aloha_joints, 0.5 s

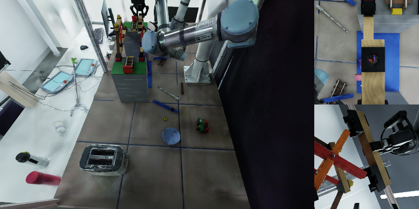R joints 19 -42 74 63 35 -116, 501 -102 453, 76 18 62, -53 -39 76, 48. L joints -57 -176 -84 -40 -127 222, 556 8 542, 0 0 -100, 100 8 0, 31. Camera 384 1118 1019, 2 -57 -82, -100 -5 1
[-1.003, -3.065, -1.469, -0.702, -2.212, 3.876, 0.36, 0.323, -0.727, 1.290, 1.092, 0.610, -2.032, 0.55]

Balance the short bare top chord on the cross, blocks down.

[-0.977, -3.057, -1.478, -0.716, -2.174, 3.848, 0.00, 0.323, -0.727, 1.290, 1.092, 0.610, -2.032, 0.55]
